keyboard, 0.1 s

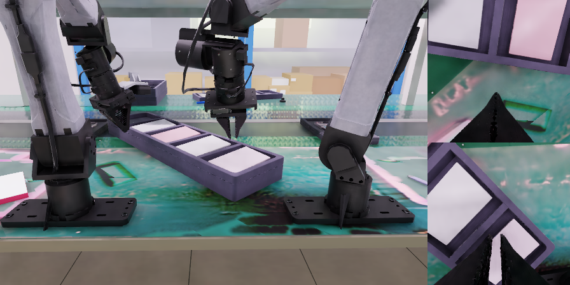R 42 169 573, 10 94 34, 99 -7 -8, 13. L -224 181 665, 23 94 24, 75 -2 -66, 0. Camera 263, 0 32 95, 100 0 0

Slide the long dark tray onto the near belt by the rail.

R> a10 s11 k1 x1 L> w1
